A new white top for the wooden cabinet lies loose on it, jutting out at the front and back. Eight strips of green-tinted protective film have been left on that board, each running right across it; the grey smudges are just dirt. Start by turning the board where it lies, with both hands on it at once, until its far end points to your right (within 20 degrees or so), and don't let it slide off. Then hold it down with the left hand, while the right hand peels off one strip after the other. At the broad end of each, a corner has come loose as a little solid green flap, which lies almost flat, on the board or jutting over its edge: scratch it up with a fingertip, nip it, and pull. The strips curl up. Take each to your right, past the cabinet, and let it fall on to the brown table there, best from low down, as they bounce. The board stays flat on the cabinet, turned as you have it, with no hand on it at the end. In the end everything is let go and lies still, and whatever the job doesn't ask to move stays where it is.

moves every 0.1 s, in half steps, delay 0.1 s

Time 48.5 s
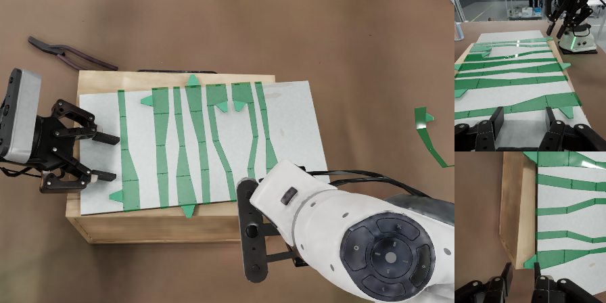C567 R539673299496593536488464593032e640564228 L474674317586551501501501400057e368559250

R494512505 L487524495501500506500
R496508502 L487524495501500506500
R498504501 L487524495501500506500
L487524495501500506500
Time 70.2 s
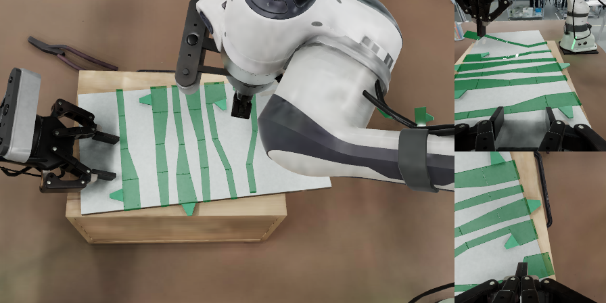C567 R523660346501597525516475596002e618562263 L474674318586550501501501400057e368559250

R630390519484498499498 L488524493501500506500
R667430526481496498498 L488524493501500506500
R692474529481496498498 L488524493501500506500
R702504527482496500498 L488524493501500506500
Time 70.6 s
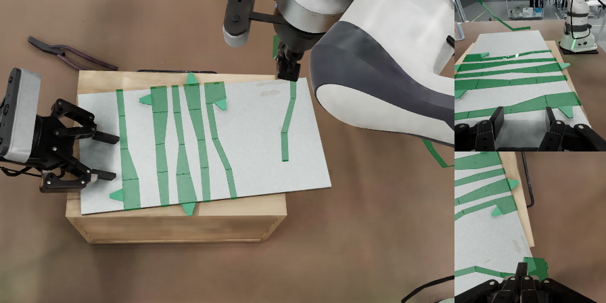C567 R543645352501598521516479596002e627560255 L474674318586550501501501400057e368559250

R699532520480496500498 L488524493501500506500
R693550516481494502498 L488524493501500506500
R677574515482494504498 L488524493501500506500
R662592517485494505498 L488524493501500506500
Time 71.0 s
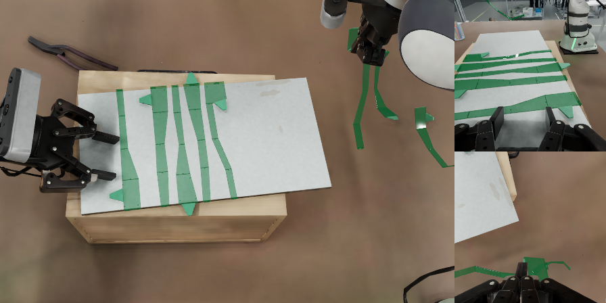C567 R574651358503599514517486598002e635560250 L474674318586550501501500400057e368559250

R644616517485494507498 L488524493501500506500
R631632516485494507498 L488524493501500506500
R621644519485494507498 L488524493501500506500
R616650521487494506498 L488524493501500506500
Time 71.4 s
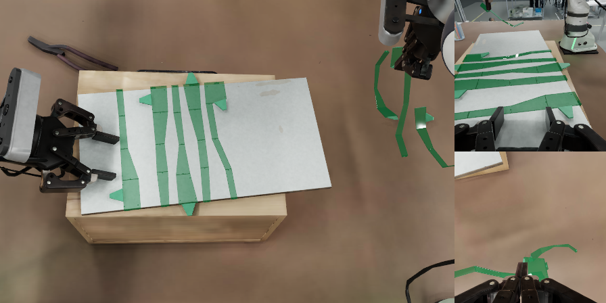C567 R596669360502600509516491598002e637560252 L474674318586550501501500400057e368559250

R612654527487496506498 L488524493501500506500
R614656531486496504498 L488524493501500506500
R606644532486496504498 L488524493501500506500
R597630532488496503498 L488524493501500506500
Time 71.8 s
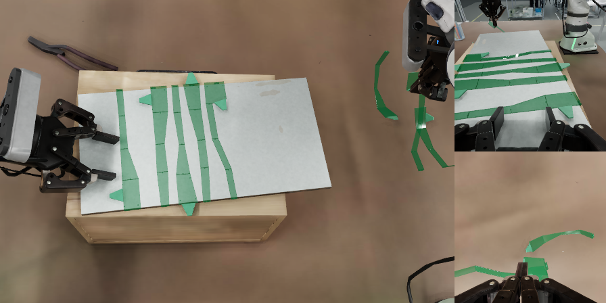C567 R613691363500600504516496599002e634560262 L474674318586550501501501400057e368559250

R572598531490498502498 L488524493501500506500
R552572526492498502498 L488524493501500506500
R528540522495496503498 L488524493501500506500
R515518522 L488524493501500506500
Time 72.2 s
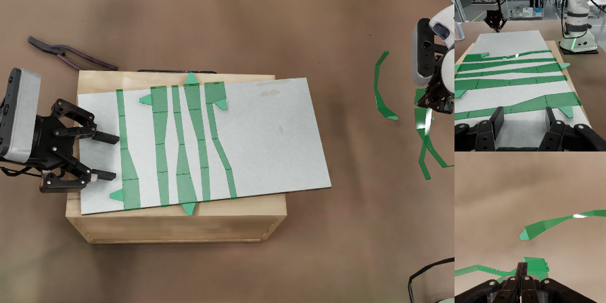C567 R622704364500600500516500599002e631562272 L474674318586550501501500400057e368559250

R507504521 L488524493501500506500
R507500519 L488524493501500506500
R508500516 L488524493501500506500
R508502512 L488524493501500506500
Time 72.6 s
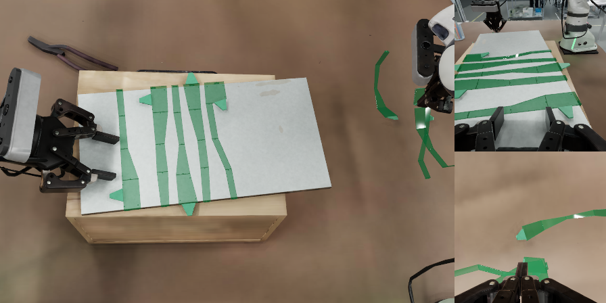C567 R622704366499600500515500599002e630563275 L474674318586550501501500400057e368559250

R508504507 L488524493501500506500
R505504502 L488524493501500506500
L488524493501500506500
R498498496 L488524493501500506500
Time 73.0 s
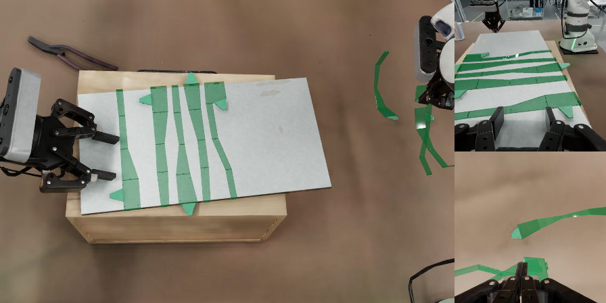C567 R623705367499600500514500599002e629563276 L474674318586550501501500400057e368559250

R497496495 L488524493501500506500
R497496495 L488524493501500506500
R497496495 L488524493501500506500
R498496496 L488524493501500506500
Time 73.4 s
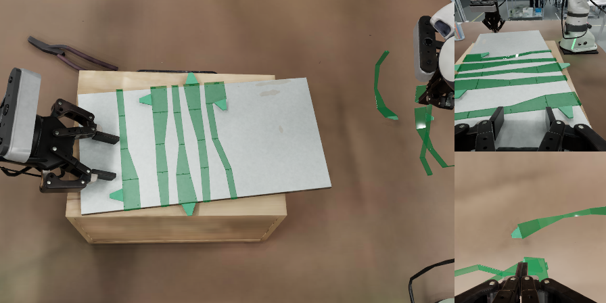C567 R624705367499600499514501599002e629563277 L474674318586550501501500400057e368559250

R498496496 L488524493501500506500
R496496497 L488524493501500506500
R496496497 L488524493501500506500
R496494497502500499529 L488524493501500506500
R496494497502500499529 L488524493501500506500
R489484494502500499527 L488524493501500506500
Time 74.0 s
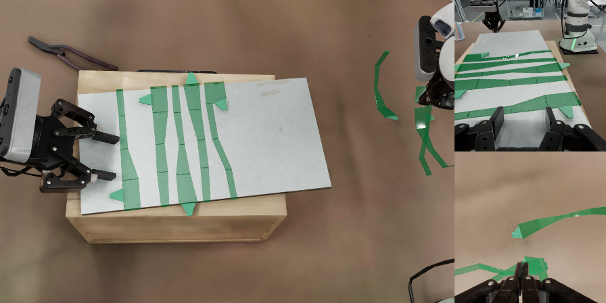C567 R623705367499600499514501599014e629563276 L474674318586550501501500400057e368559250

R478476490502498499518 L488524493501500506500
R450450483504492500509 L488524493501500506500
R428424478506488499500 L488524493501500506500
R398394470511482499500 L488524493501500506500
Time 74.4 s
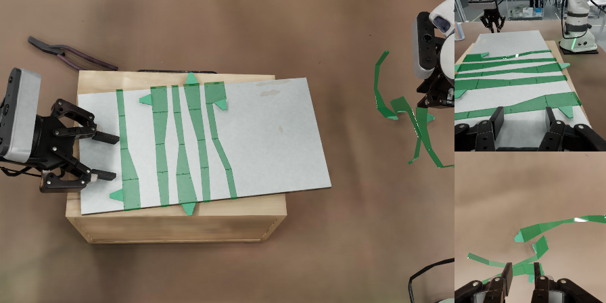C567 R618699367498600500511500599032e631562271 L474674318586550501501501400057e368559250

R379370464513480500500 L488524493501500506500
R370360457515478500500 L488524493501500506500
R368356453515478500500 L488524493501500506500
R362370454515478500500 L488524493501500506500
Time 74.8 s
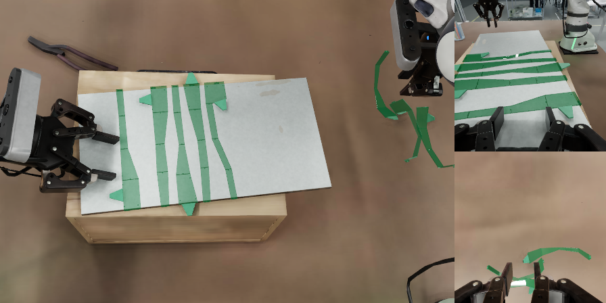C567 R598679362496600505499495600032e634560258 L474674318586550501501501400057e368559250

R354386458514478498500 L488524493501500506500
R341416462514478498500 L488524493501500506500
R328442463514478498500 L488524493501500506500
R318472465512478497500 L488524493501500506500
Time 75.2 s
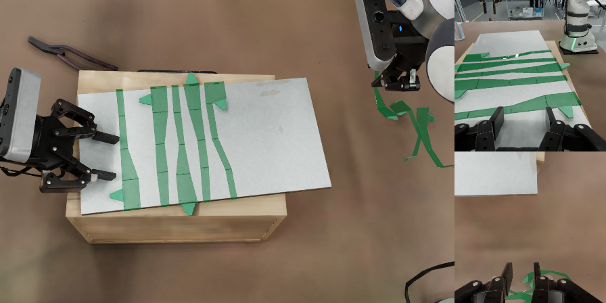C567 R573663354493599513486487598032e636560249 L474674318586550501501500400057e368559250

R314492465512478497500 L488524493501500506500
R308506472512478497500 L488524493501500506500
R302514478513478499500 L488524493501500506500
R301518485513478500500 L488524493501500506500
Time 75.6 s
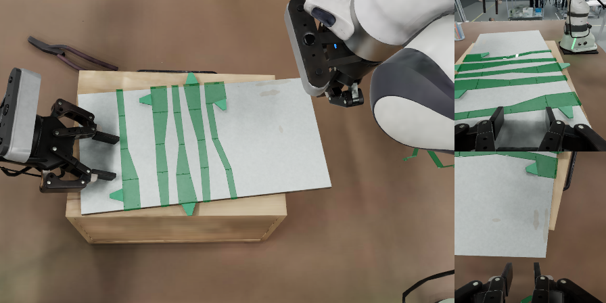C567 R547659345492598517473482594032e631560251 L474674318586550501501500400057e368559250

R303520488513478500500 L488524493501500506500
R335532497512484501500 L488524493501500506500
R363544504508488503500 L488524493501500506500
R409562514505494502500 L488524493501500506500
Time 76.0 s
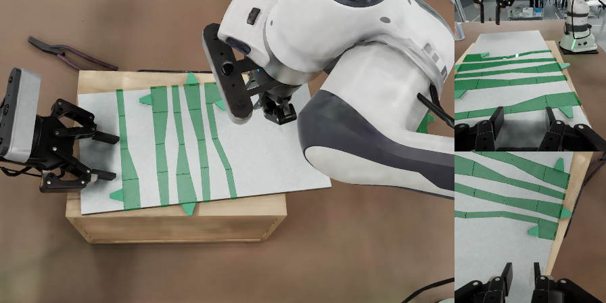C567 R523661339491597521463477590032e622561258 L474674318586550501501501400057e368559250

R440574519 L488524493501500506500
R463568520 L488524493501500506500
R471556518 L488524493501500506500
R475542514 L488524493501500506500
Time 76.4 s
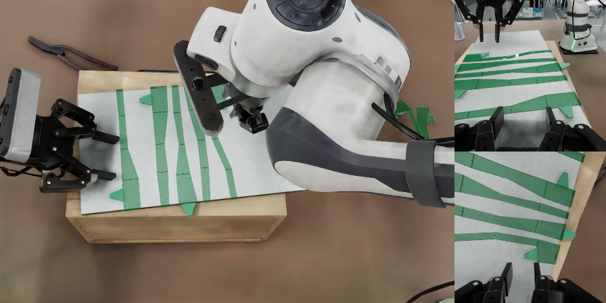C567 R518669340491597521462478590032e617562263 L474674318586550501501501400057e368559250

R479534512504502505500 L488524493501500506500
R481528511504502505500 L488524493501500506500
R483528510504500505500 L488524493501500506500
R485524509 L488524493501500506500
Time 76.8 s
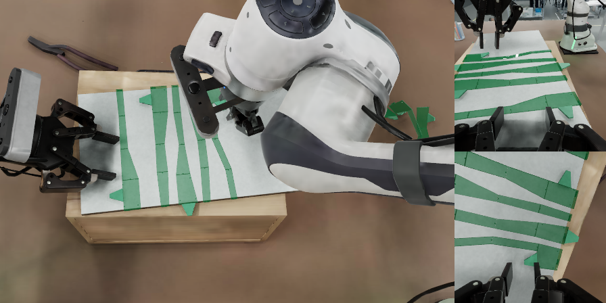C567 R518671341491597521462477590032e615562265 L474674318586550501501501400057e368559250

R485522509 L488524493501500506500
R486520509 L488524493501500506500
R486520509 L488524493501500506500
R486520509 L488524493501500506500
R486520509 L488524493501500506500
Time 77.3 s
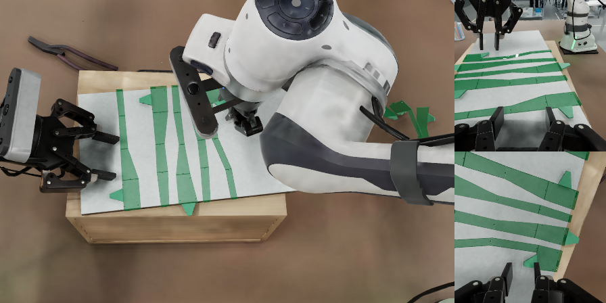C567 R517672341490597521462477589032e615563265 L474674318586550501501500400057e368559250

R489518505 L488524493501500506500
R493514503 L488524493501500506500
R496506502 L488524493501500506500
L488524493501500506500
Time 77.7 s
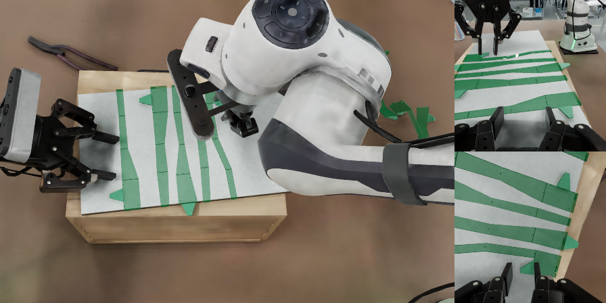C567 R516674342489597523462475589032e614563266 L474674318586550501501501400057e368559250

L488524493501500506500
L488524493501500506500
L488524493501500506500
R502498499 L488524493501500506500
R504496498 L488524493501500506500
R500496504 L488524493501500506500
R498496510 L488524493501500506500
R498496514 L488524493501500506500
R495496518 L488524493501500506500
R494498520 L488524493501500506500
R492498521 L488524493501500506500
R492496521 L488524493501500506500
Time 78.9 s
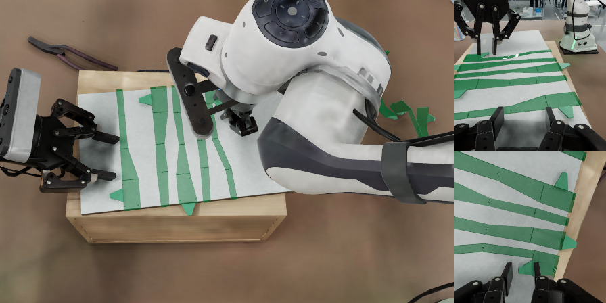C567 R515674343489597523463475589032e613563267 L474674318586550501501500400057e368559250

R493496519 L488524493501500506500
R494492516 L488524493501500506500
R496490515 L488524493501500506500
R496486515 L488524493501500506500
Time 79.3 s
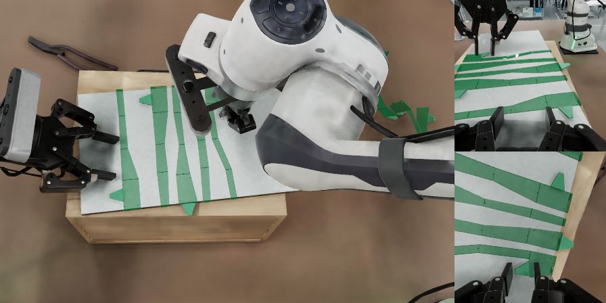C567 R515674344489597523463475589032e613563267 L474674318586550501501500400057e368559250

R496482515 L488524493501500506500
R497480517 L488524493501500506500
R497480517 L488524493501500506500
R498482514 L488524493501500506500
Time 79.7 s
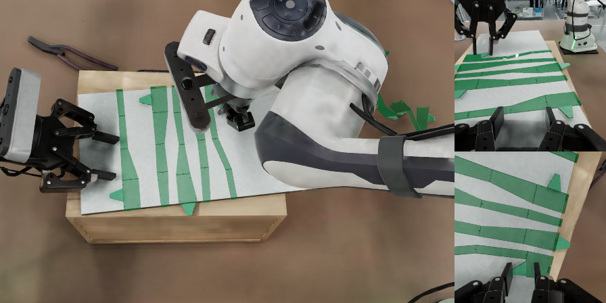C567 R514673344488597523463474589032e613563267 L474674318586550501501500400057e368559250

R499484516 L488524493501500506500
R498484514 L488524493501500506500
R498484514 L488524493501500506500
R498484514 L488524493501500506500
R498484514 L488524493501500506500
R500486513 L488524493502502508500
R499490512 L488524493502502508500
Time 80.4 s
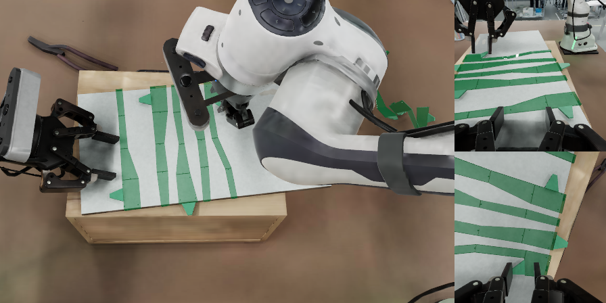C567 R514671345489597523463474589032e613564268 L474674318586550502502500400057e368559250

R502496508 L488524493502502508500
R504504503 L488524493502502508500
R504508494 L488524493502502508500
R500506487 L488524493502502508500
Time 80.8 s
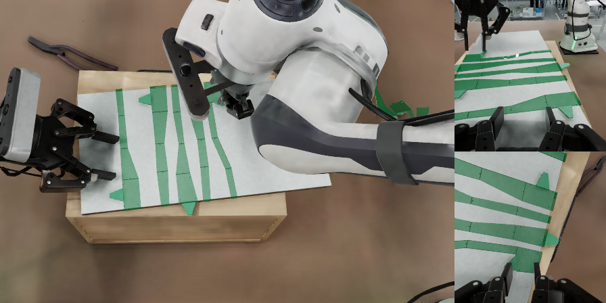C567 R514671348489597523462474589032e612564268 L474674318586550502502500400057e368559250

R500502487 L488524493502502508500
R499498487 L488524493502502508500
R499498487 L488524493502502508500
R499498489 L488524493502502508500
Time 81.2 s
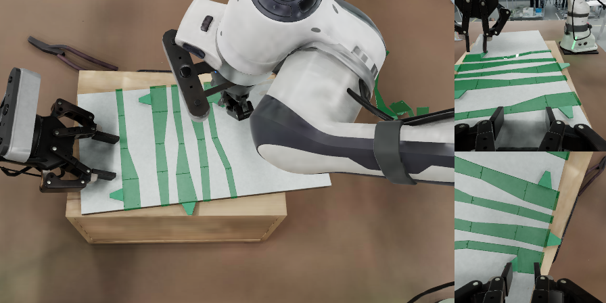C567 R514671347489597522462475589032e612564269 L474674318586550502502500400057e368559250

R501498493 L488524493502502508500
R503498496 L488524493502502508500
R505496497 L488524493502502508500
R505492497 L488524493502502508500
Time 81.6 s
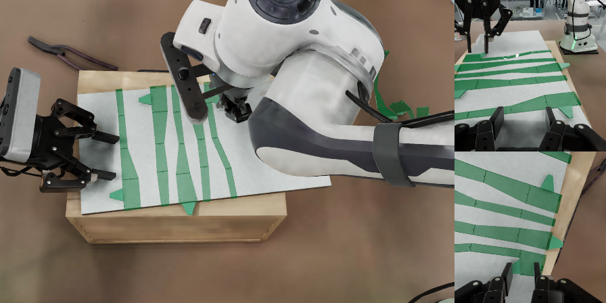C567 R514671346489597522462475589032e612564268 L474674318586550502502500400057e368559250

R506490495 L488524493502502508500
R506494495 L488524493502502508500
R507502492 L488524493502502508500
R509506487 L488524493502502508500
R512506483 L488524493502502508500
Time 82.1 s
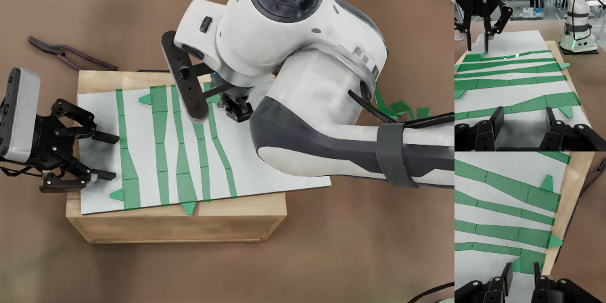C567 R514671346490597522462476589032e613564268 L474674318586550502502500400057e368559250

R510506480 L488524493502502508500
R512504479 L488524493502502508500
R509506482 L488524493502502508500
R506508489 L488524493502502508500
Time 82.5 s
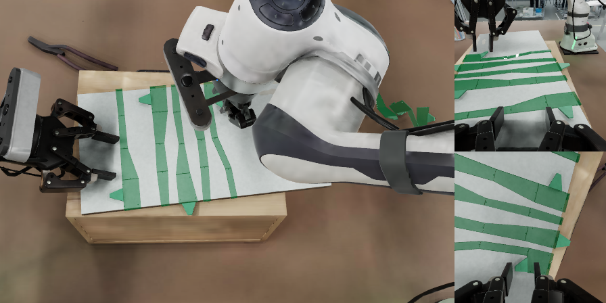C567 R515672343490597522461476589032e613563267 L474674318586550502502500400057e368559250

R504510494 L488524493502502508500
R501512497 L488524493502502508500
R497514499 L488524493502502508500
R496514500 L488524493502502508500
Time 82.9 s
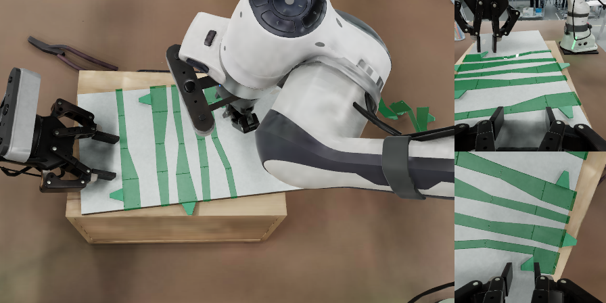C567 R517673342491597521461477589032e614563266 L474674318586550502502500400057e368559250

R495510503503502505500 L488524493502502508500
R493508503504502505500 L488524493502502508500
R491506504504504505500 L488524493502502508500
R491506504504504505500 L488524493502502508500
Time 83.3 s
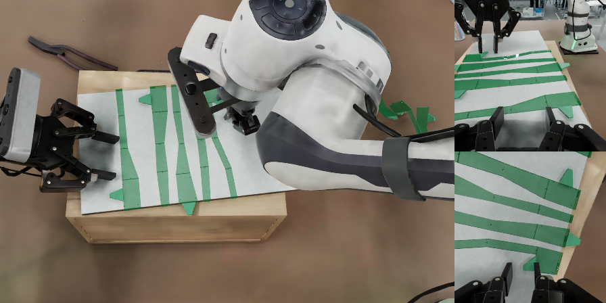C567 R517673342491597521461478589032e614563266 L474674318586550502502500400057e368559250

R491506504504502505500 L488524493502502508500
R494506505 L488524493502502508500
R496504506 L488524493502502508500
R498504505 L488524493502502508500
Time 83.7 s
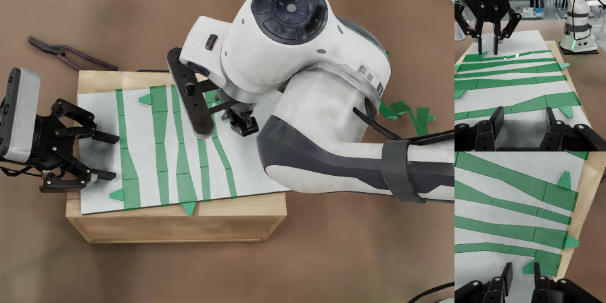C567 R516674342490597522462476589032e614563266 L474674318586550502502500400057e368559250

R500502504 L488524493502502508500
L488524493502502508500
L488524493502502508500
L488524493502502508500
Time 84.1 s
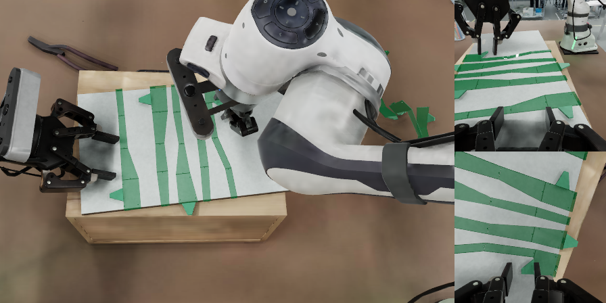C567 R516674343490597523463475589032e613563267 L474674318586550502502500400057e368559250

L488524493502502508500
R501500502 L488524493502502508500
R503496501 L488524493502502508500
R503496505 L488524493502502508500
R500498509 L488524493502502508500
R499498512 L488524493502502508500
R497498517 L488524493502502508500
R494498520 L488524493502502508500
R492498521 L488524493502502508500
R492498521 L488524493502502508500
R491500519 L488524493502502508500
R492500517 L488524493502502508500
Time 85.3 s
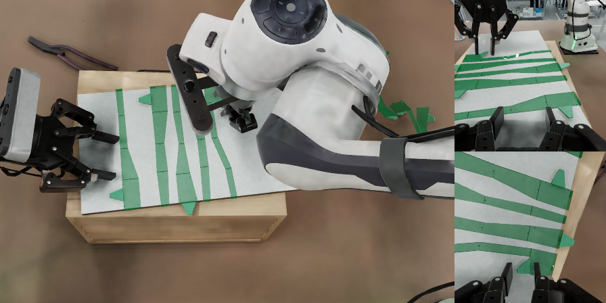C567 R515674344489597523463475589032e613563267 L474674318586550502502500400057e368559250

R495500513 L488524493502502508500
R496500511 L488524493502502508500
R496500511 L488524493502502508500
R496500511 L488524493502502508500
R498500510 L488524493502502508500
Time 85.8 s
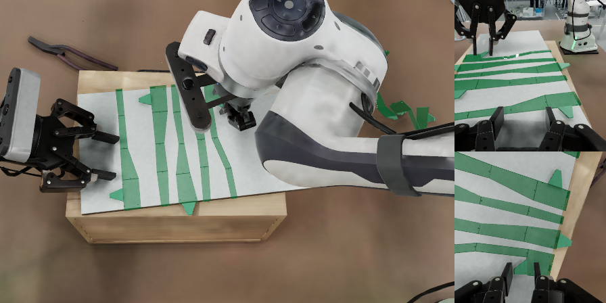C567 R515674345489597523463474589032e613564268 L474674318586550502502500400057e368559250

R499500507 L488524493502502508500
L488524493502502508500
L488524493502502508500
L488524493502502508500
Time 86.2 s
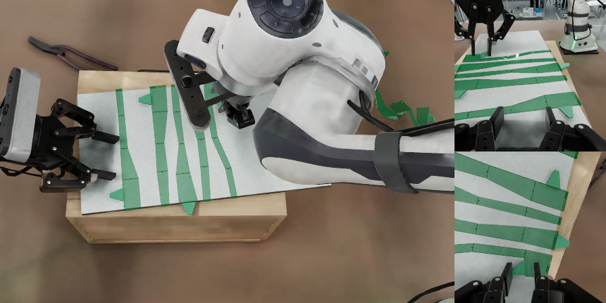C567 R515674346489597523462474589032e612564268 L474674318586550502502500400057e368559250

L488524493502502508500
L488524493502502508500
L488524493500502509500
L488524493500502509500
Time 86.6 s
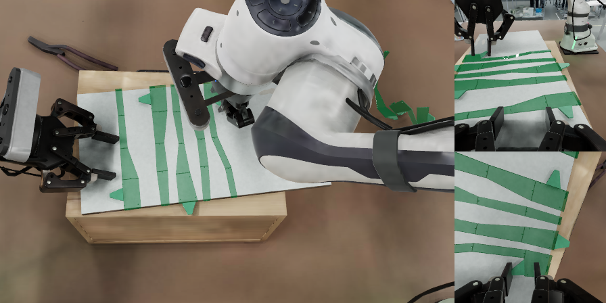C567 R514674346490597523462475589032e612564269 L474674318586550502502501400057e368559250

R501498502 L488524493500502509500
L488524493500502509500
R500496504 L488524493500502509500
R500494504 L488524493500502509500
R499490507 L488524493500502509500
R497486504 L488524493500502509500
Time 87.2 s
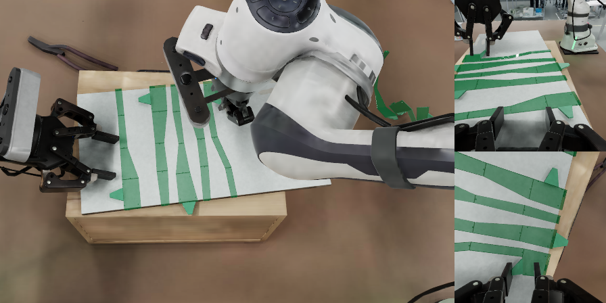C567 R515674348490597523462475589032e612564269 L474674318586550502502500400057e368559250

R496484497 L488524493500502509500
R494484492 L488524493500502509500
R495484489 L488524493500502509500
R495484489 L488524493500502509500
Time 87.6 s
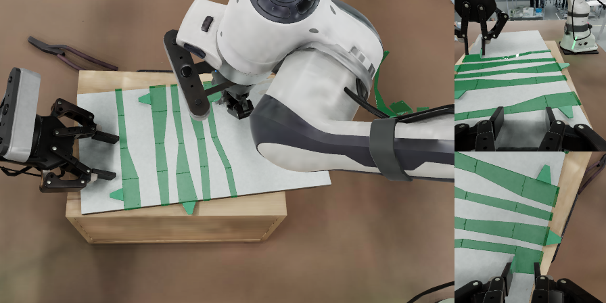C567 R514673349490597523462475589032e611564270 L474674318586550502502500400057e368559250

R497486488 L488524493500502509500
R496488486 L488524493500502509500
R498490486 L488524493500502509500
R498490486 L488524493500502509500
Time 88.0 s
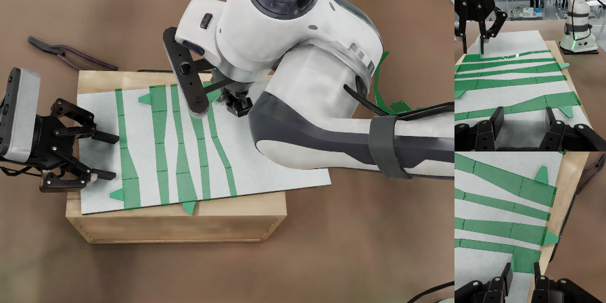C567 R514672350490597523462475589032e611564270 L474674318586550502502501400057e368559250

R497490484 L488524493500502509500
R497490484 L488524493500502509500
R497490484 L488524493500502509500
R497492484 L488524493500502509500
R498492486 L488524493500502509500
R501494488 L488524493500502509500
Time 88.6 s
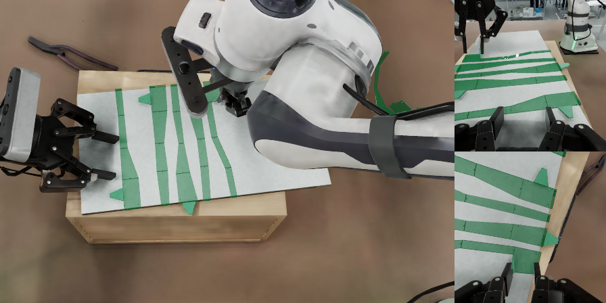C567 R514672349490597523462475589032e611564270 L474674318586550502502501400057e368559250

R503496492 L488524493500502509500
R505498496 L488524493500502509500
R505502497 L488524493500502509500
R504504498 L488524493500502509500
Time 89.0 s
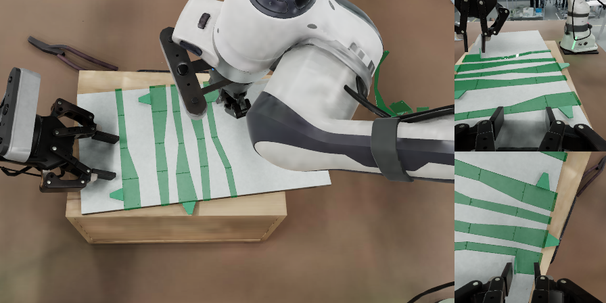C567 R513671348490597523462475589032e612564269 L474674318586550502502501400057e368559250

R504504498 L488524493500502509500
R504504498 L488524493500502509500
L488524493500502509500
L488524493500502509500
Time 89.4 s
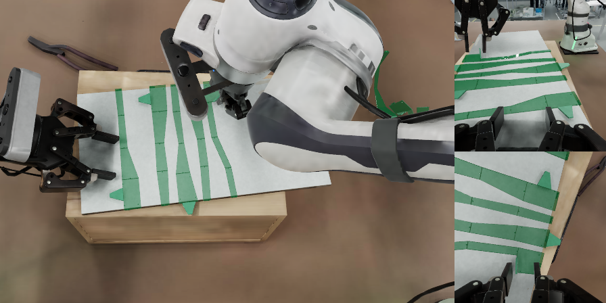C567 R514671348490597522462476589032e612564269 L474674318586550502502501400057e368559250

L488524493500502509500
L488524493500502509500
R500506496 L488524493500502509500
R504512489 L488524493500502509500
R502512490 L488524493500502509500
R499508494 L488524493500502509500
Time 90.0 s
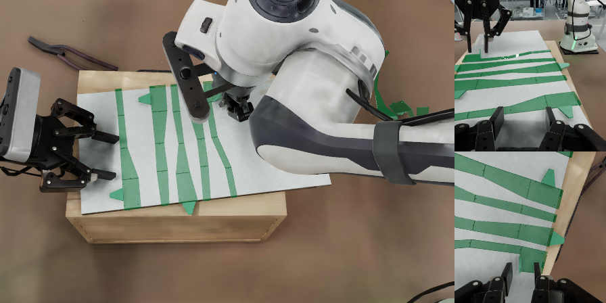C567 R515672347491597522462476589032e612564269 L474674318586550502502501400057e368559250

R495504498 L488524493500502509500
R493502499 L488524493500502509500
R492502502 L488524493500502509500
R494502501 L488524493500502509500
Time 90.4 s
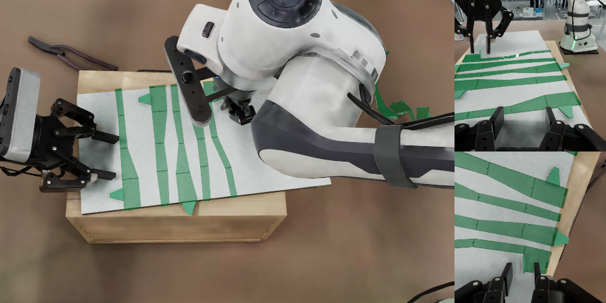C567 R515673346490597522462476589032e612564268 L474674318586550502502501400057e368559250

R496502500501502502469 L488524493500502509500
R498500501501502502469 L488524493500502509500
R498500501500502500472 L488524493500502509500
R500500500500502500481 L488524493500502509500
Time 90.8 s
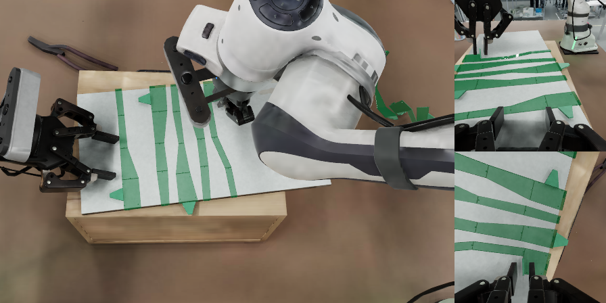C567 R515673346489597522462475589011e612564268 L474674318586550502502501400057e368559250

R500500500500500500490 L488524493500502509500
L488524493500502509500
L488524493500502509500
L488524493500502509500
L488524493500502509500
L488524493500502509500
L488524493500502509500
L488524493500502509500
R501490502 L488524493500502509500
R501480502 L488524493500502509500
R501460502497500499498 L488524493500502509500
R500442500 L488524493500502509500
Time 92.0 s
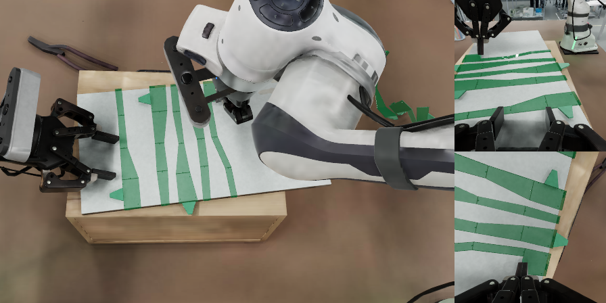C567 R515672346489597523463475589002e613564268 L474674318586550502502501400057e368559250

R504412500 L488524493500502509500
R509386500494498496498 L488524493500502509500
R539354508494498496498 L488524493499502507500
R574348512490498493498 L487524491499502507500
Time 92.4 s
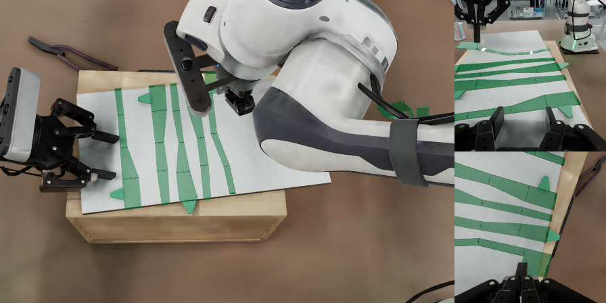C567 R515660346490597522464476590002e616562264 L474674318586550502502501400057e368559250

R627390522489498494498 L487524491499502507500
R667432532486496493498 L487524491499502507500
R691474537486496493498 L487524491499502507500
R703498533484496494498 L487524491499502507500
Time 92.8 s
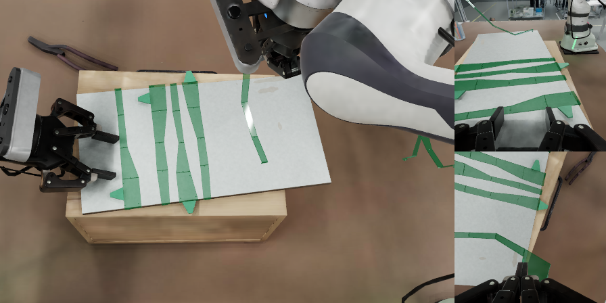C567 R535645352492598518463480591002e625560257 L474674318586550502502501400057e368559250

R701520528485496496498 L487524491499502507500
R697530521485496496498 L487524491499502507500
R687556517485496496498 L487524491499502507500
R677578515485496496498 L487524491499502507500
